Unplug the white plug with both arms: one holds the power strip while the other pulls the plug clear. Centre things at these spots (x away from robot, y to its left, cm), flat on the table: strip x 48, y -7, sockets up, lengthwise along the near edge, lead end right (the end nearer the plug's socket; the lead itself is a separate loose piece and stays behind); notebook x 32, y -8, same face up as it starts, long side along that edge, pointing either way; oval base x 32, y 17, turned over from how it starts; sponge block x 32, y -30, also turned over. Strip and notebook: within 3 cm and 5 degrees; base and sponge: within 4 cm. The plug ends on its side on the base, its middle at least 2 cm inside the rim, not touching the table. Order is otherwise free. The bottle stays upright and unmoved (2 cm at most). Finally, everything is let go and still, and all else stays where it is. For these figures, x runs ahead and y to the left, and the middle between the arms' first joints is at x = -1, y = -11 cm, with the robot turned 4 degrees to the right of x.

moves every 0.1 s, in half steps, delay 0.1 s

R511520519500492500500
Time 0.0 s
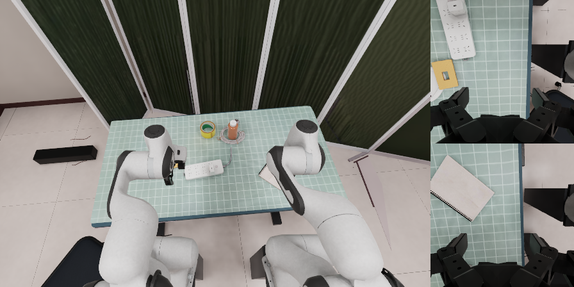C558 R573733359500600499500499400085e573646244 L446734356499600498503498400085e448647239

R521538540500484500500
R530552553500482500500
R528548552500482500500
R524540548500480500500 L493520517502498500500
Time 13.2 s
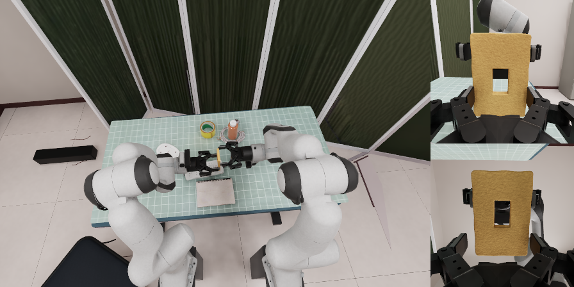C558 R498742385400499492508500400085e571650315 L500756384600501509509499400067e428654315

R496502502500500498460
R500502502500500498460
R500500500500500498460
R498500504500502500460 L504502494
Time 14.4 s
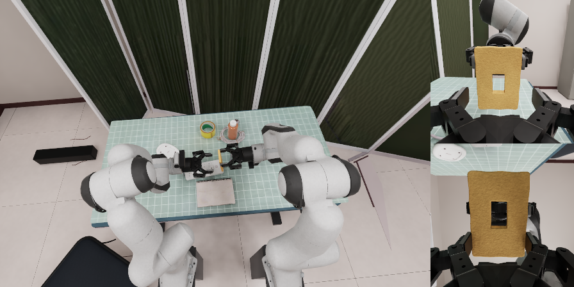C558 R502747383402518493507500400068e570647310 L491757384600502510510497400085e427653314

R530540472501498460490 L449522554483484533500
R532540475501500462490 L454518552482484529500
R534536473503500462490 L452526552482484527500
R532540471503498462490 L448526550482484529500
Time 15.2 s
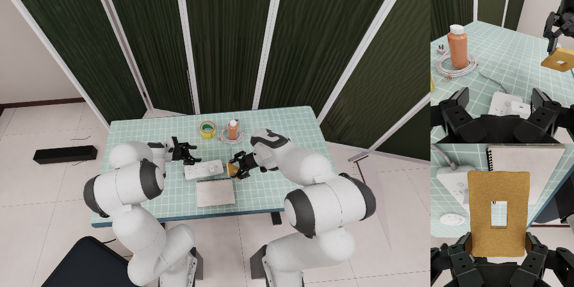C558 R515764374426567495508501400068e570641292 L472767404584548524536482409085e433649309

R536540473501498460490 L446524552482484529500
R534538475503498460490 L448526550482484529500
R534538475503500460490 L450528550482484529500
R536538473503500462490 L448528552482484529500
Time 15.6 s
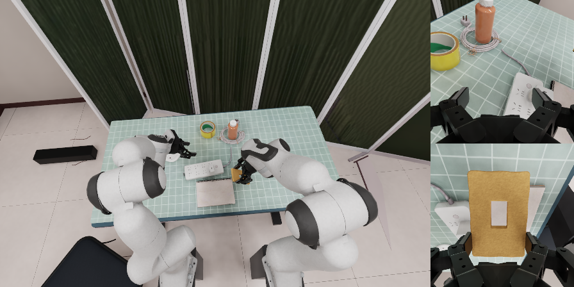C558 R522773370448585497508501400068e569641287 L461772414569568525551480416085e435650312

R536538475501498462490 L446524552482484529500
R538538477503500460490 L446524550482486529500
R536538477503500460490 L444526550482486529500
R536540477503500460490 L444526552482484529500
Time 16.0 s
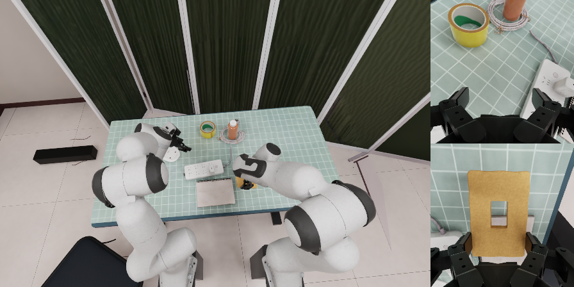C558 R529781365473596499508501400068e567640286 L451776424551583522563481425085e435654318

R540540479501500460490 L444526552481484531500
R539542485503500460490 L446526550481484531500
R535548485502500472490 L446530548481484531500
R535552487501500484490 L446534546481484531500
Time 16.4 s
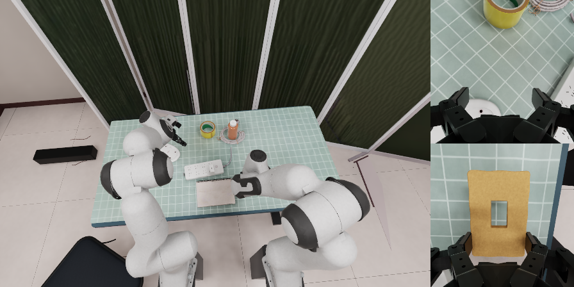C558 R536789362498600500508500400068e566641290 L441782433530594515575486435085e438659326

R525534494 L466522529488490519500
R520530500 L474520524491492517500
R514530497 L468524520489490517500
R521540494 L464530525486490521500
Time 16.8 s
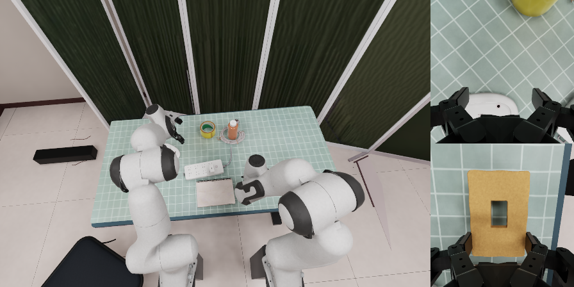C558 R540796361500600500508500400068e566643297 L435787438516598508581492442085e441665332

R514526495 L482520523493494511500
R506504500 L483512513495496510500
R500496498 L479510508495494510500
L479516510493494509500
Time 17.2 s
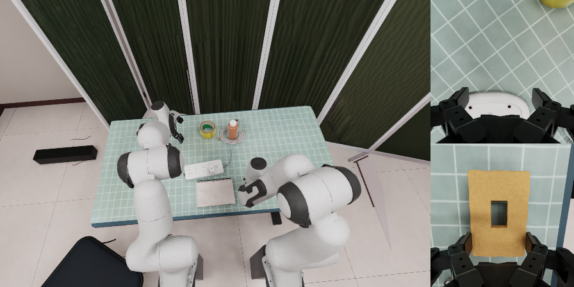C558 R542800361500600500508500400068e566644302 L433790441509600505583495445085e443669336

R500500496 L489516513495496508500
L487512509497496508500
L483508509497496508500
L485510509495496508500
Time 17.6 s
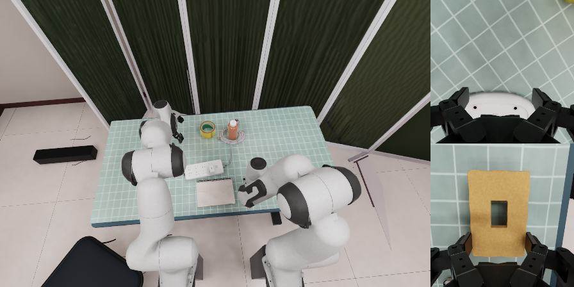C558 R542800360500600500508500400068e566644301 L431793443503600502585498447085e444673339

L485512511496496506500
L489508507
L492502503
L494498502
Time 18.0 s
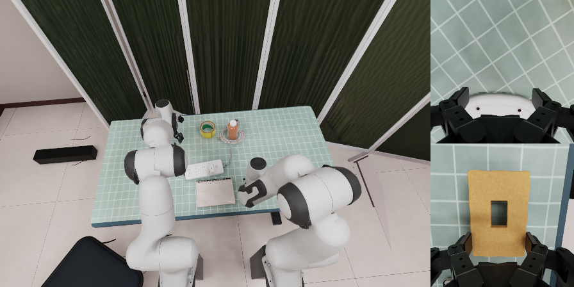C558 R542799360500600500508500400068e566644301 L430795444501600500586499449085e445675341

L494498502
L494500500
L494500500
L496500500
hold
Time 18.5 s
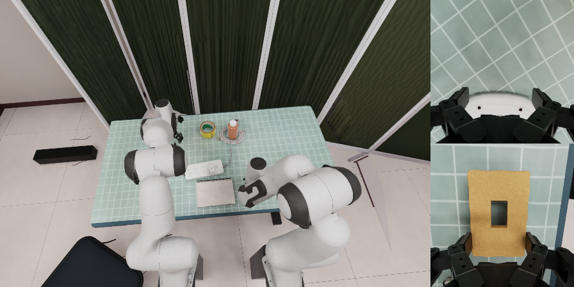C558 R542799360500600500508500400068e566644302 L429795444501600500586499449085e445675341

hold
R500518500 L500526498500504502500
R500534500 L502552496500508502500
R500538502 L504562496502506500500
R500524504 L502550498
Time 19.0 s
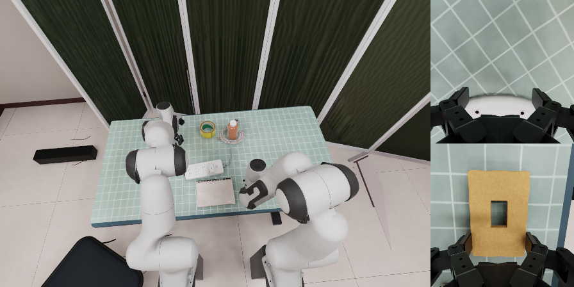C558 R542805359500600500508500400068e566646306 L429803443499600499584500446085e445677343

R500508506 L496524494
R498504502 L493516489
R498504502502500500517 L487510481
R498504502502500502517 L486504477
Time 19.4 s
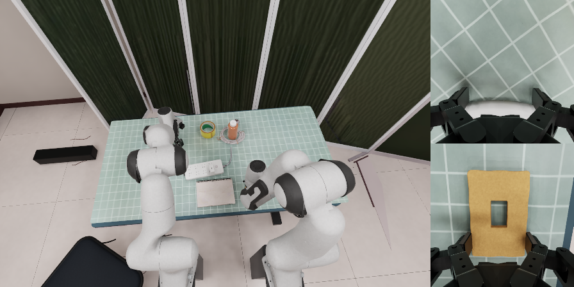C558 R542805360501600500508500400068e566647309 L428807441499600499584500446085e444679344

R498502502500500502517 L479498466500498498500
R500502500500500500512 L471498458500494498500
R498482502 L464500449500492498500
R494464500 L462500445502492498500
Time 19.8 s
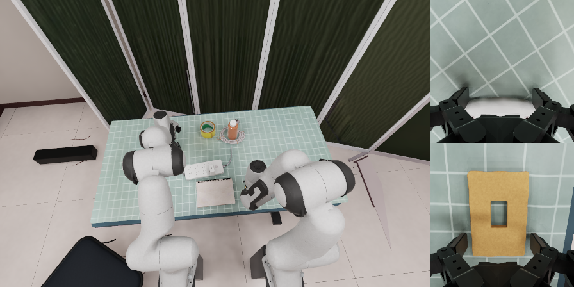C558 R542805360500600501508501400085e566646306 L422807432500600499586499449085e442674340

R492442499 L464498443502492500500
R494436496 L467500441502492500500
R496462496 L467500441500490500500
R498490496 L467500441502490498500
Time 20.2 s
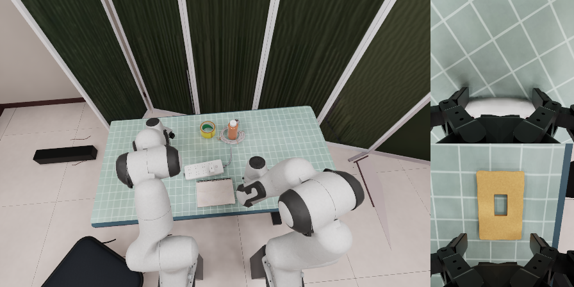C558 R540793360501600501508501400085e566643296 L414807420500600499589500455085e440669336

R502508498 L467498441502492498500
R502506502 L469500439502492498500
R502498504 L471500439500490500500
L471500441502492500500
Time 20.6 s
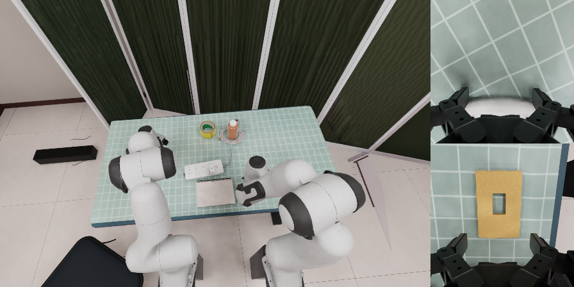C558 R541795360500600501508501400085e566642295 L408807409500600499592499461085e438664331

L473498440502492500500
L473498438502492498500
L473500436500492500500
L475500438502492500500
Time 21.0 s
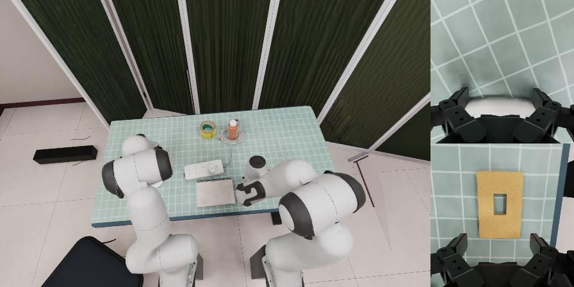C558 R541794360500600501508501400085e566642295 L401807395500600499594499467085e436659326

L477500438502492500500
L477500436502492498500
L475500434500492500500
L477500434500492500500
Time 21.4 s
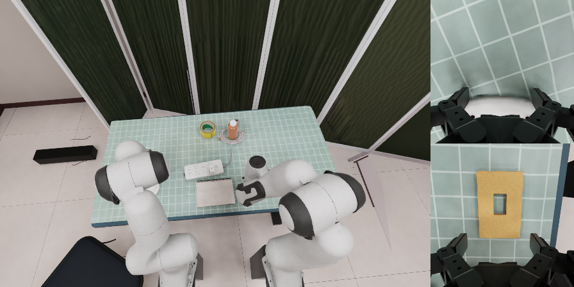C558 R541794360500600501508501400085e566642295 L396807382500600500596499473085e434656321

L479502432500492500500
L500500500500500500500
L500500500500500500500
L507502515
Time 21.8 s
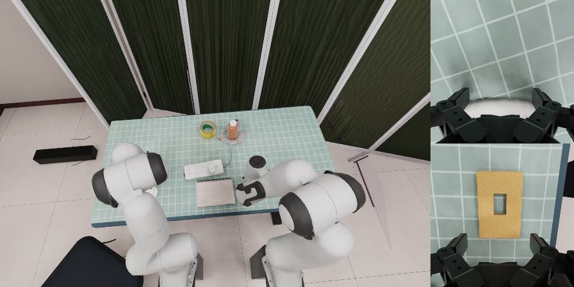C558 R541794360500600501508501400085e566642295 L396806381500600499597499475085e434655319

L495506492
L496502504
L502500506
hold
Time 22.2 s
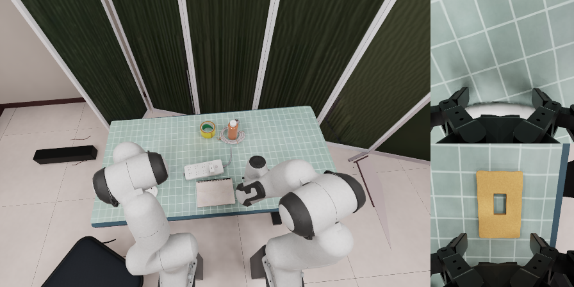C558 R541794360500600501508501400085e566642295 L396806381500600499597499475085e434655320

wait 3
L496504498502496500500
L492506495502494500500
L489506487502494500500
L491504481
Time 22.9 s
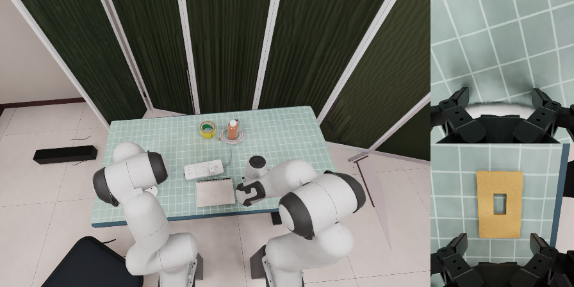C558 R541794360500600501508501400085e566642295 L395807380501600499598499479085e433656320

L492500471
L493498465
L492496455
L490498451
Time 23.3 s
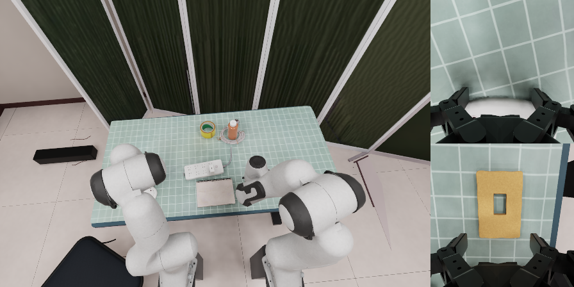C558 R541794360500600501508501400085e566642295 L393807374501600500598499479085e432654318

L490498447
L490498449502498502500
L490498451
L488498449502496500500
